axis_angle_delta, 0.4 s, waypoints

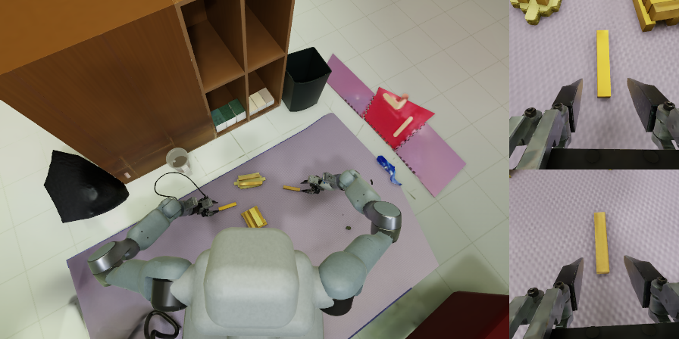R 472 -244 65, 11 63 -77, 99 -16 1, 43. L 356 203 62, 22 -61 -77, -94 -34 0, 45. Camera 30 -10 1505, 35 1 -94, 2 -100 -1

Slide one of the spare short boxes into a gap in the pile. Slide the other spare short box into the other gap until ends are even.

right position: 0.2 1.0 -3.4; rotation: 0.40 0.88 -0.26 0.5; gripper: 3.3
left position: 0.2 -0.9 -3.3; rotation: 0.93 -0.30 -0.20 0.2; gripper: 3.4
